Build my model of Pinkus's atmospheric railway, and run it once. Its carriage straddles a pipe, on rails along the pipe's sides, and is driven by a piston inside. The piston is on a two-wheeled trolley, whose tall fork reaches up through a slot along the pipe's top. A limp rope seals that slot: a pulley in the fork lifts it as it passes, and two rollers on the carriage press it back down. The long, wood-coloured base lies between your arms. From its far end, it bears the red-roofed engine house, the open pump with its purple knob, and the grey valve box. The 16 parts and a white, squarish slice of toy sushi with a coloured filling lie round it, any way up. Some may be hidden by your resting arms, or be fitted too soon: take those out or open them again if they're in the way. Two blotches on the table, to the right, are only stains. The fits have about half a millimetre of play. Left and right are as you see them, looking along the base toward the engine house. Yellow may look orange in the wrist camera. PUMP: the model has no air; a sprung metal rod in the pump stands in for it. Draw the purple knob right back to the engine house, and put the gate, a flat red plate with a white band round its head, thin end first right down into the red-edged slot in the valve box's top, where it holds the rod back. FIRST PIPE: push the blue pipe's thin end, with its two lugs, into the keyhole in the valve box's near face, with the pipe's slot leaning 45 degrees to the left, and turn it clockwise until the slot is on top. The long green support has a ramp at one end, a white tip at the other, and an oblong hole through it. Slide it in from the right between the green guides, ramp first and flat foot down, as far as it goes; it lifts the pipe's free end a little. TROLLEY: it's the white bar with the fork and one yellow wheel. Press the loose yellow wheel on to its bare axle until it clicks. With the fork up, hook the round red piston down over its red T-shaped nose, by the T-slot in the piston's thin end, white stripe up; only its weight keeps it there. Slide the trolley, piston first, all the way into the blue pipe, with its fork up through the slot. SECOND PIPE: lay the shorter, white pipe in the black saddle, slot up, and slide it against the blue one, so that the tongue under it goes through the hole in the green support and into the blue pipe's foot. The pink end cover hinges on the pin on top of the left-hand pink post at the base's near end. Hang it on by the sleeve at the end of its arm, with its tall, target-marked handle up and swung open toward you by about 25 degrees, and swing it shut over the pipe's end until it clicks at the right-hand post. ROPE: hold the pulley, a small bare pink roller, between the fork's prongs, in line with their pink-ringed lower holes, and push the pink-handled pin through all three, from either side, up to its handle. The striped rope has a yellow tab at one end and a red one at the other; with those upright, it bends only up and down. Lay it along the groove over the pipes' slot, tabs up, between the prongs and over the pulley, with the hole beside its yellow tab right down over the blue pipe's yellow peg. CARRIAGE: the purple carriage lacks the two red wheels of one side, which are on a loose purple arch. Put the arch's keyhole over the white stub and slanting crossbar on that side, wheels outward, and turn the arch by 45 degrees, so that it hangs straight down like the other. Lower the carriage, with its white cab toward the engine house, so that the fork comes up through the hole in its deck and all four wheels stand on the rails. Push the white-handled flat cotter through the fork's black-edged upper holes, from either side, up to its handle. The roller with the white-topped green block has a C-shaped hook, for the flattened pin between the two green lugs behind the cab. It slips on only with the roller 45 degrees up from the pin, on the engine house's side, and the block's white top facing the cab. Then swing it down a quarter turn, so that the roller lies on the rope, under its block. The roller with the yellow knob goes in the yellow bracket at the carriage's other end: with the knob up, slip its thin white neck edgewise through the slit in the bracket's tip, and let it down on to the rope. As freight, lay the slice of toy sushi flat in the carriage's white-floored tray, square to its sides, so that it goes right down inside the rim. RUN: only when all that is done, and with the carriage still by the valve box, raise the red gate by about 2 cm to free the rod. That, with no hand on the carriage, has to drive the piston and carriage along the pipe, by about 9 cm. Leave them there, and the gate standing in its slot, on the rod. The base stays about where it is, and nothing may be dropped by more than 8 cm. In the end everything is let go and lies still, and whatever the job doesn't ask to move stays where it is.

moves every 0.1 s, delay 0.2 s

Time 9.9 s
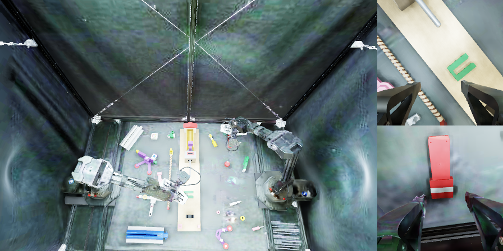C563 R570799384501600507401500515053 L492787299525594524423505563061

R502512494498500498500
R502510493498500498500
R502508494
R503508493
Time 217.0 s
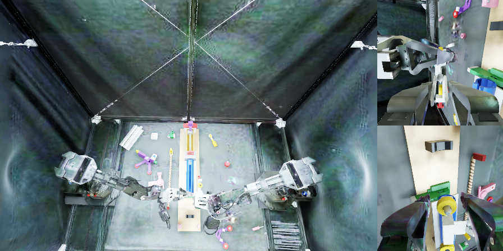C563 R517774281457590500410457500040 L507764290592539499539408499021

R499497499 L497507500
R499498499 L498505501
R502492499 L499504502
R505487500 L499503501
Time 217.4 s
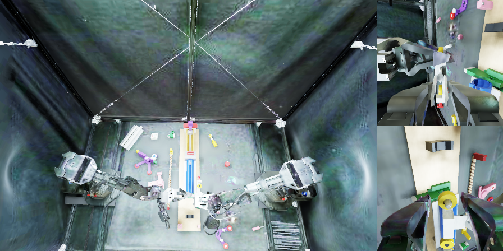C563 R517774281458591500409458501040 L506765289591541498541409499021

R504488500
R505488498 L500502502
R506486498
R506483498
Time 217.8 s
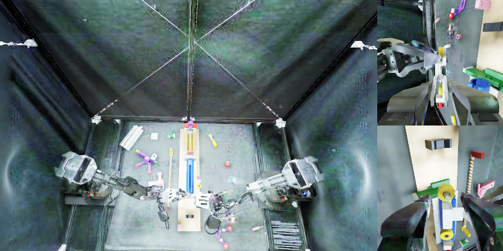C563 R518771281458591500409458502040 L506766289591541498541409499021

R507483498
R505487498
R503493498
R501497498
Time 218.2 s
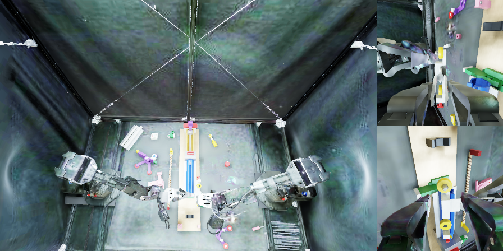C563 R520766282457590500410457502040 L506766290591542499542409499021

R500498498
R500499498
R500499498
R499499498
hold
